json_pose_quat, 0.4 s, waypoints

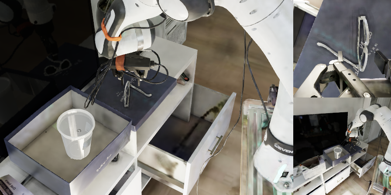R 506 -307 604, 0 -2 -100, 99 14 0, 56. Camera 218 695 1490, 16 -72 -68, -98 -22 0
{"arm": {"position": [0.506, -0.307, 0.604], "rotation": [0.007, 0.654, 0.756, -0.007], "gripper": 0.056}}

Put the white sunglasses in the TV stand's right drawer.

{"arm": {"position": [0.520, -0.298, 0.549], "rotation": [0.002, 0.654, 0.756, 0.001]}}
